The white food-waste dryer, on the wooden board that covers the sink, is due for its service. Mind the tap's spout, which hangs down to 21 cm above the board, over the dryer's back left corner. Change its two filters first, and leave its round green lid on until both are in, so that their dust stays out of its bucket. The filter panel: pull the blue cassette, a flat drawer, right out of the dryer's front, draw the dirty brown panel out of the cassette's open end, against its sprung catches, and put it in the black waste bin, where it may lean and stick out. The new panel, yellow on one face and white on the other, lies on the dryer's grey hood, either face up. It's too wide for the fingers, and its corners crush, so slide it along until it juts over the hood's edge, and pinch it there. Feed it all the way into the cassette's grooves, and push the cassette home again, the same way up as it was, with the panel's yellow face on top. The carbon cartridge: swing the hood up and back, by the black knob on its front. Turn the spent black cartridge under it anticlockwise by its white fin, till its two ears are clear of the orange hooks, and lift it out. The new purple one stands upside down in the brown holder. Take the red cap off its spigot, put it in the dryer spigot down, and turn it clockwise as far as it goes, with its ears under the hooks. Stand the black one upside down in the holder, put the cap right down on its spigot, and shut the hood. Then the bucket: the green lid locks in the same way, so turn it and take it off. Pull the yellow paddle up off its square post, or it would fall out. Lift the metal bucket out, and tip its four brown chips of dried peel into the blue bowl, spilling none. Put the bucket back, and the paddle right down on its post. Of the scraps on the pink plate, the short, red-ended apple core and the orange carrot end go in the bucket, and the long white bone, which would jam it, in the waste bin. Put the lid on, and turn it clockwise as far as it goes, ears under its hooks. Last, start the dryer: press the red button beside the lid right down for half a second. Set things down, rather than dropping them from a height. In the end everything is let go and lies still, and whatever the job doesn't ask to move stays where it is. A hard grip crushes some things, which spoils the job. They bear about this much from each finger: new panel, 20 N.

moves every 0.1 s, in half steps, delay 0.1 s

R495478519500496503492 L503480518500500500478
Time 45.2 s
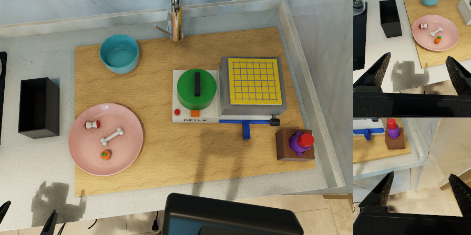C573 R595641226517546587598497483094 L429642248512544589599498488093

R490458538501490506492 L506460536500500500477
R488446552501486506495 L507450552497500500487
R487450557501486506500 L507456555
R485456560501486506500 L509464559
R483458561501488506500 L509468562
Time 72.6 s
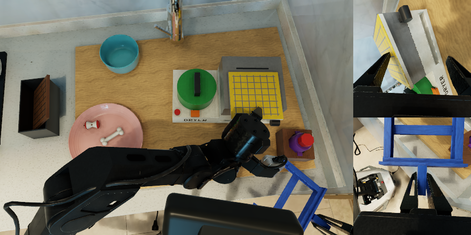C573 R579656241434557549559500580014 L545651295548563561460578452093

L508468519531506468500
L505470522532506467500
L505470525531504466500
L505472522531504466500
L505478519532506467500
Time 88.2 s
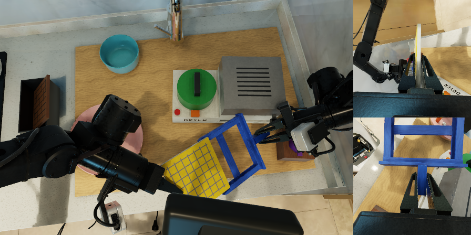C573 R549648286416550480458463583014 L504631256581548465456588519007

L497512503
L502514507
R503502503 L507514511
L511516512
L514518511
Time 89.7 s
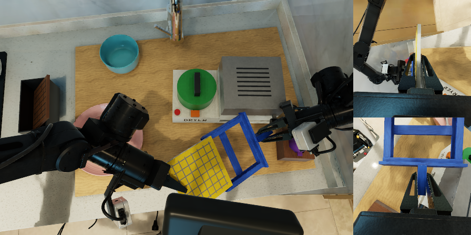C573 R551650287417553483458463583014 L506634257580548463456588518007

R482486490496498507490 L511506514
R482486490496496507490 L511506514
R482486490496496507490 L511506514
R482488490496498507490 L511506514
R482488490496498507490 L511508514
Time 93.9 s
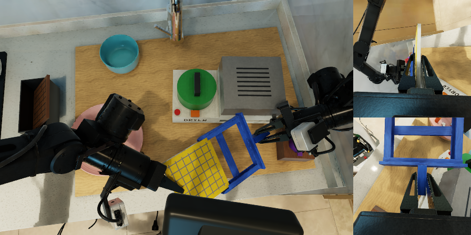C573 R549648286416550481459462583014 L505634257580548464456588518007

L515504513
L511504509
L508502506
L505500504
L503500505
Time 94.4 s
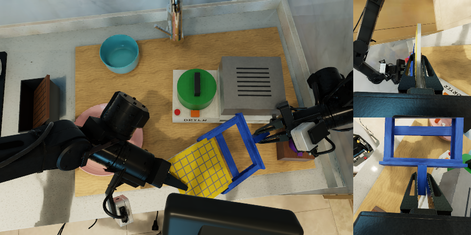C573 R548648286415550481459462583014 L507634258580548464456588519007

L502500504
L503500503
L503500503
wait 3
L514504511
L528508520
L536512522
L539512522
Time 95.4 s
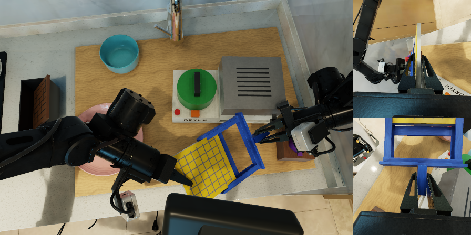C573 R548648286415550481459462583014 L511635262580549465455587519007

L539512522
R497500497 L541512526
R488496495 L544512525
R488496495 L536510522
R494500498 L527508514
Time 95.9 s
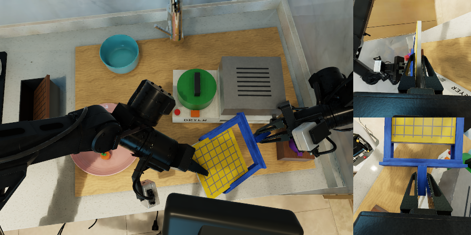C573 R549648286415550481459462583014 L519638267580548465456588519007

L515506507
L513504506
L513504506
L515504507
L513504506
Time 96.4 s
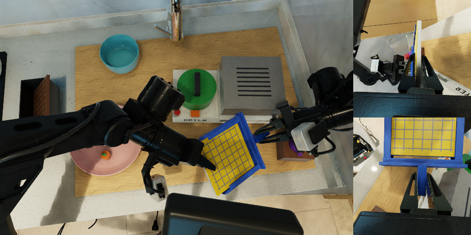C573 R548648286415550481459462583014 L522639269580548465455587519007

L515504507
L513504506
L510502503
R497498497 L507500504
R495496496 L506500502
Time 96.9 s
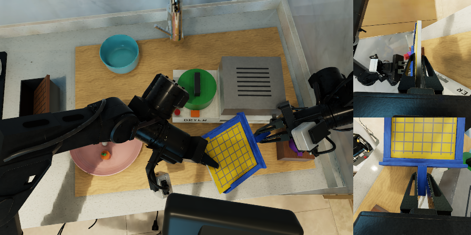C573 R549648286416550481459463583014 L523639269580549464455587518007

R495496496 L506500502
R494496498 L505500504
R494496498 L505500504
R494496498 L506500502
R494496498 L506500502
R495496496 L506500502500500497539
R495496496 L506500502501500498539
R500498503 L501500496498502499526
R505498507 L499498494497502500506
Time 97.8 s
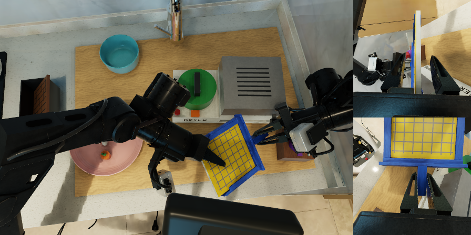C573 R548648285416550480458463583014 L525640271581549466456587520042

R506498505 L498498496
R503498503
R502498504
hold
hold
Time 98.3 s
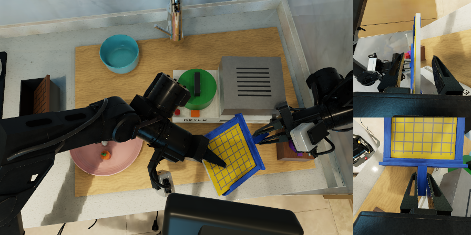C573 R548647286416550480459463583014 L524640270580549465455587519045

L479492485
L458486473
L442478473494494498500
L438470488491488495500
R499502489494514498490 L447474508484480497500
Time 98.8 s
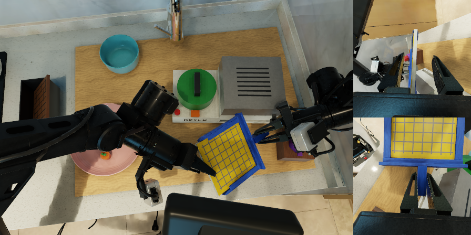C573 R548648286415550480459462583014 L516638266581546465456589513045

R499502479487526494490 L457480521478476498500
R502498466484532495490 L467484527478474498500
R501498464485532496490 L471488526477474499500
R499502463487532494490 L475488521477474499500
R499502463485534493490 L479490519477474499500
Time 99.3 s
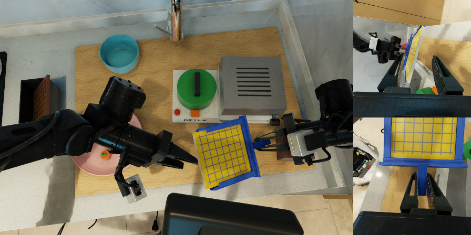C573 R548648281414552495480476595014 L509634270588539473456589487045

R499502463488534493490 L482490516478474498500
R496502463491532492490 L482492516478474498500
R498502462491532492490 L483492514478474498500
R496502463492534494490 L486492514478474498500
R496502463494536495490 L490492512478474498500
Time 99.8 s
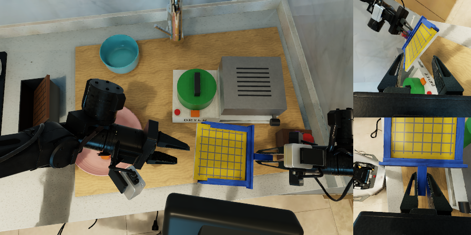C573 R549649274420558515511490599014 L505632275593534486463583457045

R495502462497536495490 L490494512478474498500
R492504462497534497490 L490494510478474498500
R492504462498534499490 L490496510477474499500
R492506465496536499490 L492494509478474498500
R491506467493536502490 L495494509478474498500
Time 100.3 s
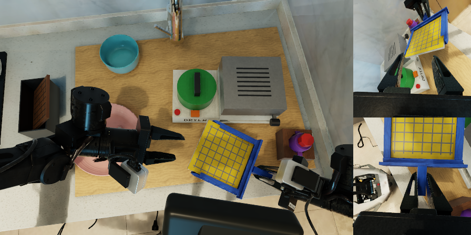C573 R548651265431563536544496590014 L503632278595531501477571433045

R492506472492534504490 L495496506478476498500
R492506475490532502490 L496494505477476499500
R494506479487532500490 L498496506477476499500
R494506482486532499490 L498494506477476499500
R495508488487532497490 L499496504477476499500
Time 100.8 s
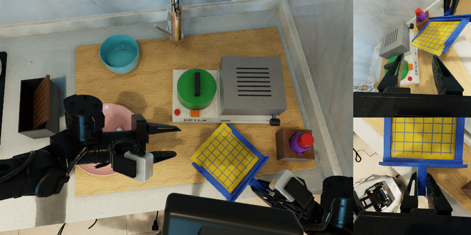C573 R547654259445569547570507571014 L503631281593533516495554416045

R495508491487532497490 L499494504477476499500
R495512493488534495490 L500494503477476497500
R495516493489534494490 L502494504477476497500
R495520496492534494490 L503496503477478499500
R497522500495534491490 L502496504477478499500
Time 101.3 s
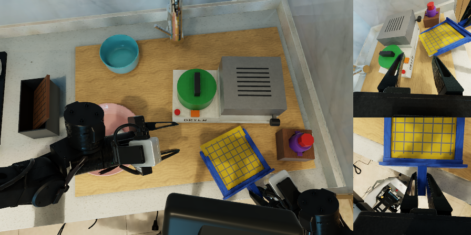C573 R547658256464578552589512545014 L503631283588538529516534407045

R496524507500536490490 L502496504476476498500
R495524512505536491490 L503494505476476498500
R497526513509534492490 L505494504477478497500
R500524513514530493490 L505494504481480498500
R498518509509524495490 L503494503486486499500
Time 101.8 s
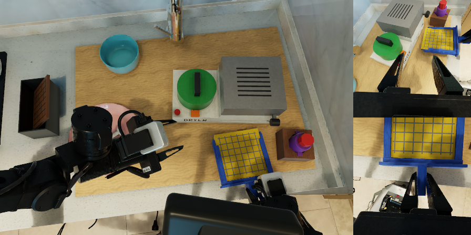C573 R548665257487579560599504515014 L503631284581544538537512408045

R501512508505516497490 L503494500488490498500
R501506514507510498490 L500494503491492498500
R501502521508512499490 L502496501493492499500
R504504521508512499490 L502496504493490499500
R505504519507512498490 L502496501491492498500
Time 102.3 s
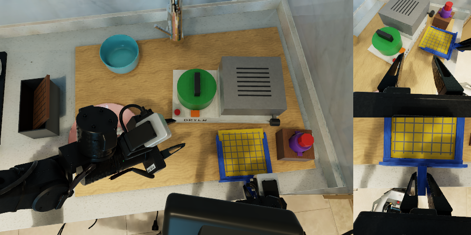C573 R547669259495577563600502506014 L503631285578548541545503411045

R504502517507512498490 L502498501493494499500
R503498513507508498490
R502496510506506499490
R504494508504504501490
R504494508
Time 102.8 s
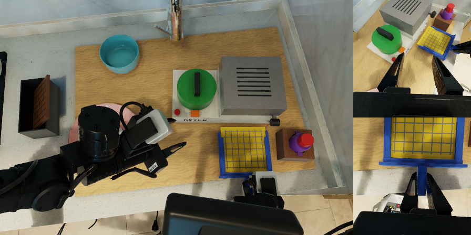C573 R547670260498576565600501502014 L504631285576549542548500412045

R504494508
R503494505
R502496504
hold
hold
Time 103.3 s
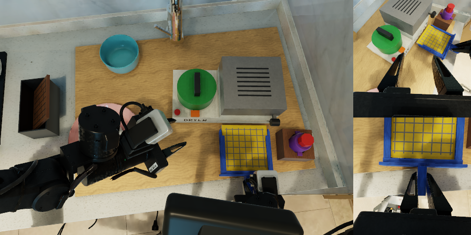C573 R548670261499575566600501500014 L504631285576549542548500412045

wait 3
R503500505497500497490
R505500509494502498490
R506496515493502499490
R502494517493502499490
R500496518
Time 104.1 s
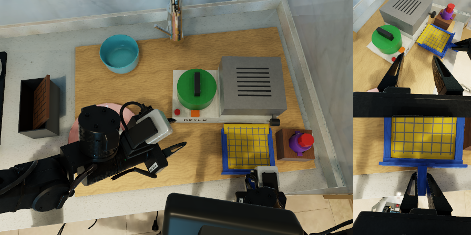C573 R549670263502578562600498499014 L504631285576549542548500412045

R499498517
R499498517
R500500516
R499500517
R497500516
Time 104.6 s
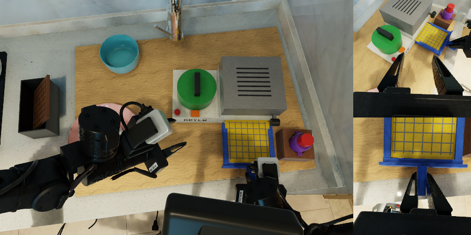C573 R550669266502578562600499498014 L504631285576549542548500412045

R497500516
R497502516
R498502522
R497500526
R496498527
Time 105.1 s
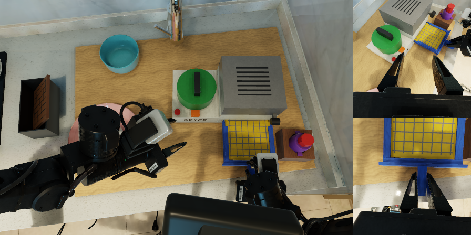C573 R550670268503580560600497499014 L504631285576549542548500412045

R495494532
R495492535505504504490
R496492533505504504490
R500494518
R501496511
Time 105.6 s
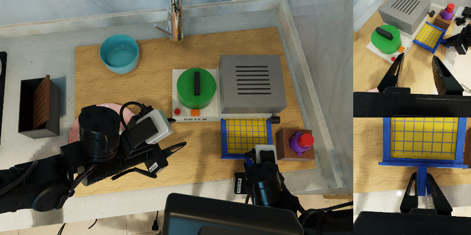C573 R549670272501579561600499499014 L504631285576549542548500412045

R502496507
R502496507
R502496507
R502496507
R501496506
R502498504
R502498504
R502498504
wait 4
R501498524
R502498548
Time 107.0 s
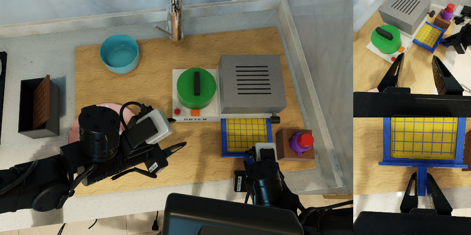C573 R549670274501579561600499499014 L504631285576549542548500412045

R502498564
R505500561
R504502555
R504504545
R505504535
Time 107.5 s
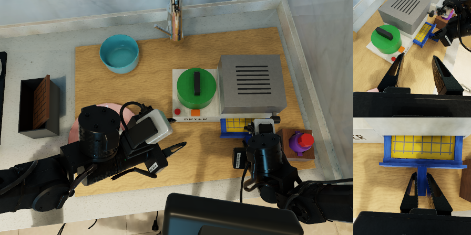C573 R549669288501578562600500499014 L504631285576549542548500412045

R505504519
R504504517
R504504517
R506504518
R506504515
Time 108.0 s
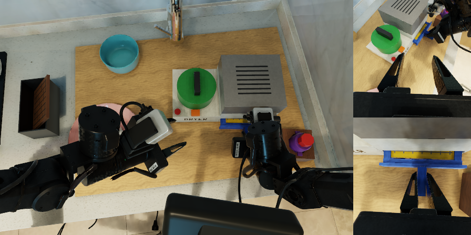C573 R549669293501579562600500499014 L504631285576549542548500412045

R506504515
R506504515
R506504515
R505504509
R506504502
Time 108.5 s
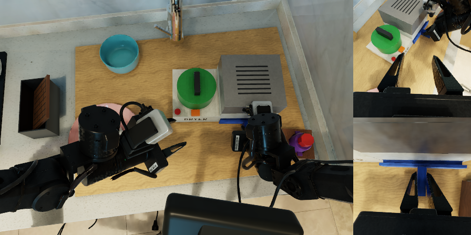C573 R549669297500579562600500499014 L504631285576549542548500412045

R506504499
R506504499
R506504499
R506504499
R506504499
R506504499
R504502498
R504502498
R504502501
R505502504
R505502504
R503502503
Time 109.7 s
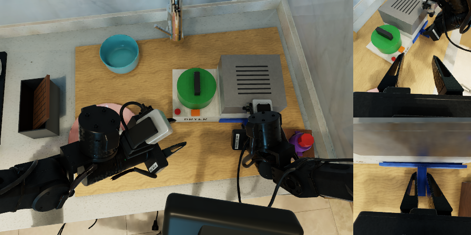C573 R549669298500579562600500499014 L504631285576549542548500412045

R503502500
R503502500
R503502500
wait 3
R503502500498500499540
R503502500498500499540
R495502496499498502540
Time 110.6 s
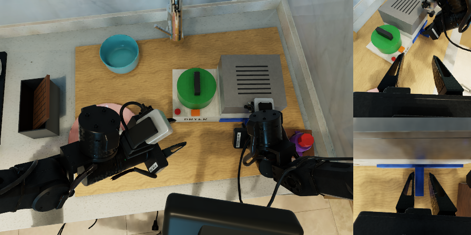C573 R552669299503578562600498497032 L504631285576549542548500412045

R480504489497494503538
R482506490497494503524
R486506491497494503511
R494504495
R495502496
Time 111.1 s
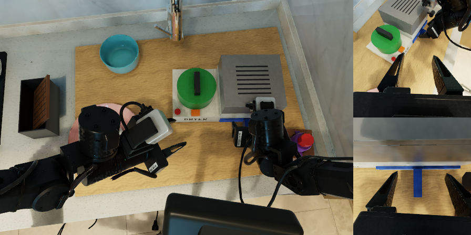C573 R551669299503578562600499497080 L504631285576549542548500412045

hold
hold
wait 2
R501478483
R502456466499500502500
R514444457500508500500
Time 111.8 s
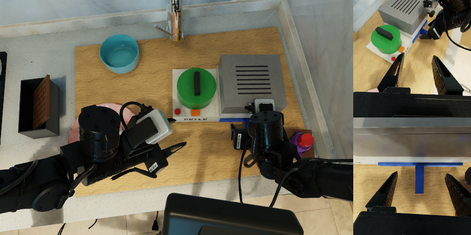C573 R550666295501579561600500499080 L504631285576549542548500412045

R527444458500514497500
R534454453499514494500
R538456454499514494500
R541458456501512496500
R543458457501510496500
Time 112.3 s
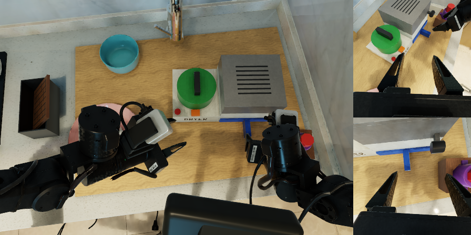C573 R557655286510579561599497487080 L504631285576549542548500412045

R550460464503506497500
R555462470
R565470484503500500500
R571478496
R550490499
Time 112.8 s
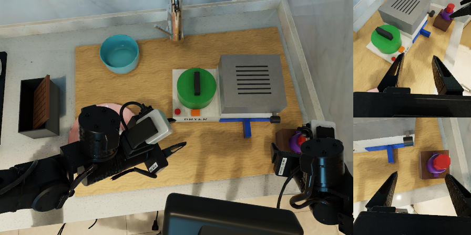C573 R571646279512578562599496486080 L504631285576549542548500412045

R543496507503502503500
R541502513
R550502512503502503500
R531508515
R519514515
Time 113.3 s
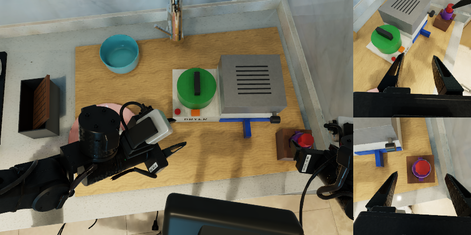C573 R579646281509577563599500487080 L504631285576549542548500412045

R509518515
R507518511
R507514511
R505512509
R505512509
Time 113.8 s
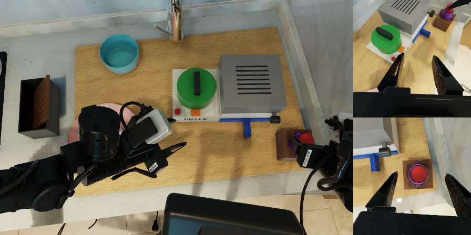C573 R581649284509576564599500486080 L504631285576549542548500412045

R505510509
R505506507
R503502505
R503500503
hold
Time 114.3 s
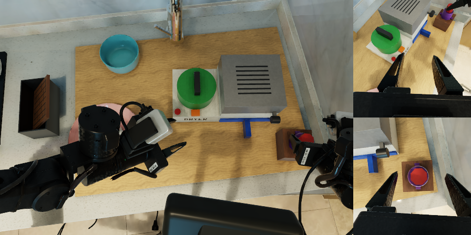C573 R581651285509577563599500486080 L504631285576549542548500412045

hold
R503500503
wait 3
R496510507500492500460
R491522514500484500460
R495518509500490500460
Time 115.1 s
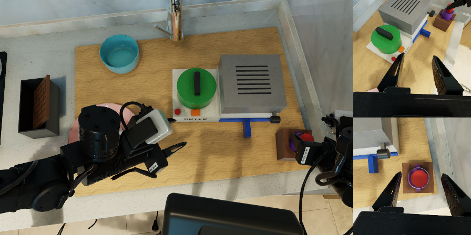C573 R580652287505576565600500492047 L504631285576549542548500412045

R500510500497498500460
R501502498499500502466
R501500498500500500473
R501500498500500500473
R501498498500500500473
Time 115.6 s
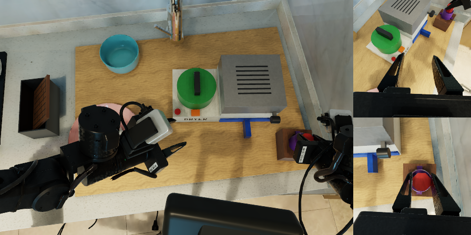C573 R580654288504577564600500493029 L504631285576549542548500412045

R500498500
hold
R499484504
R496468507
R489450501502504501490
R482442490503508503490
R459468484502512504490
R440496482502518504490
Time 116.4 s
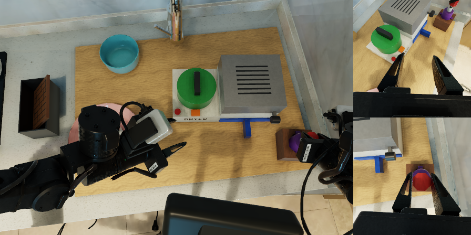C573 R578644286508576565599501486029 L504631285576549542548500412045

R432530478499512502490
R437546479497508497490
R445554478497508497490
R447558480496506499490
R452560479496506499490
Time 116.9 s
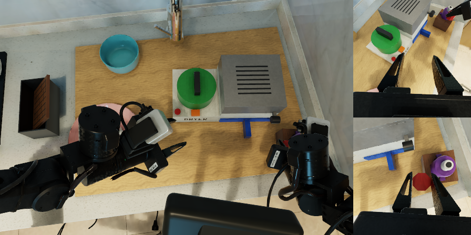C573 R566652282515576563597501475029 L504631285576549542548500412045

R457558480496508502490
R473538486
R482534490498504499490
R485534493
R482540490500504500490
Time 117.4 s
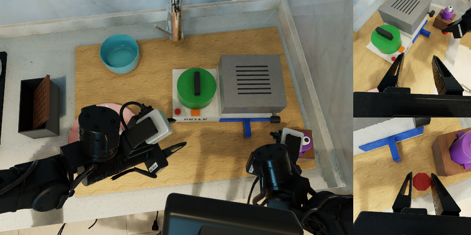C573 R559663279519577561595501470029 L504631285576549542548500412045

R489530488
R492522494
R497520497
R498518499
R498520496
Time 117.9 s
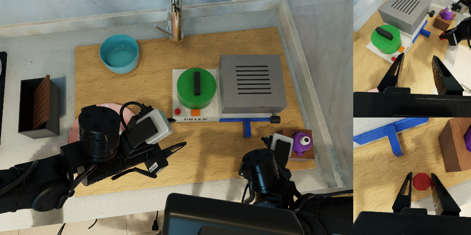C573 R556669278519577560595501468029 L504631285576549542548500412045

R500518497
R500518497
R501518498
R500512500
R500506497
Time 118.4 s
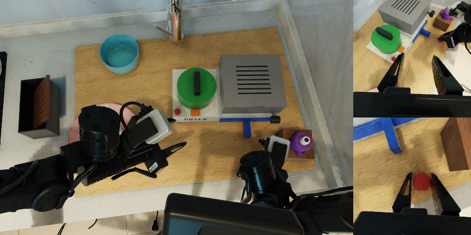C573 R556672278520577560595501468029 L504631285576549542548500412045

hold
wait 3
R498502499500500500540
R500502500500500500540
R500502500500500500540
R500500500500500500538
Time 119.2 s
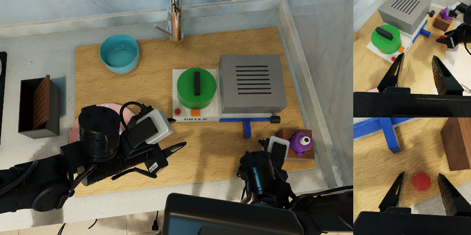C573 R557673278520577560595501468069 L504631285576549542548500412045

R498500499500500500524
R500500500500500500511
hold
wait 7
R499472492
R498444483
